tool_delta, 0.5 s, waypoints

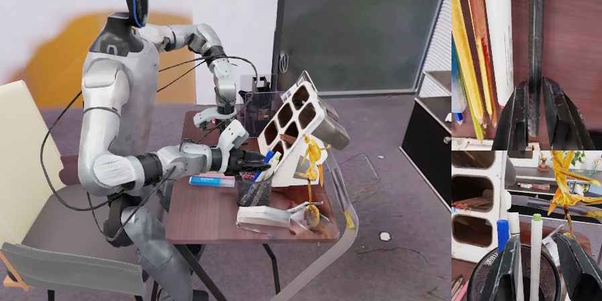R 82 518 711, 94 24 26, 27 0 -96, 31. L -4 641 973, -1 100 -1, -15 1 99, 10. Camera 654, 0 57 82, 100 1 0

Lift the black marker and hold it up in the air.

R501497489501500500501 L501502490500501498490
